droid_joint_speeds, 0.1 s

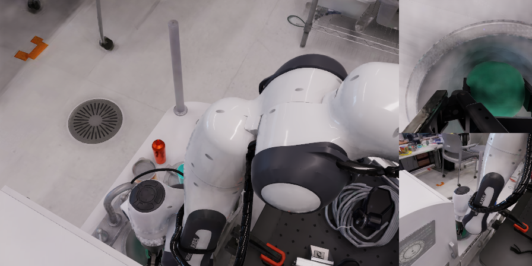R joints 16 83 2 -87 -10 171 -2, 533 189 -33, 1 1 -100, -47 88 1, 58. Camera 270 412 1059, 28 -45 -85, -85 -53 0

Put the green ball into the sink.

[-0.07, 0.01, 0.05, -0.05, -0.03, 0.16, -0.03, 0.73]
